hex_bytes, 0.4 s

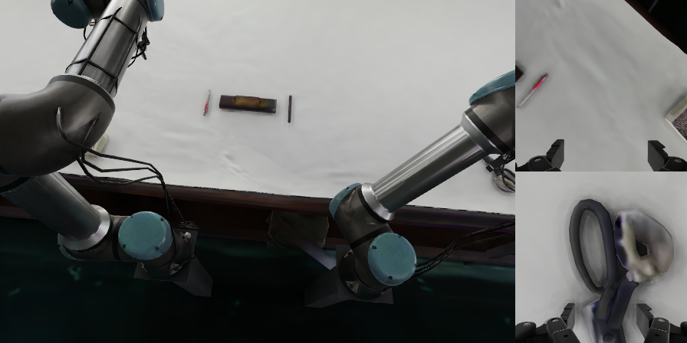R 904 946 537, 0 100 0, -89 -1 -45, 68. L -380 674 732, 0 100 -1, -80 -1 -60, 87. Camera 954, 2 88 47, 100 -2 0

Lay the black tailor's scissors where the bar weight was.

7FF7F17ED80E8007FBD7E800800800800800800001
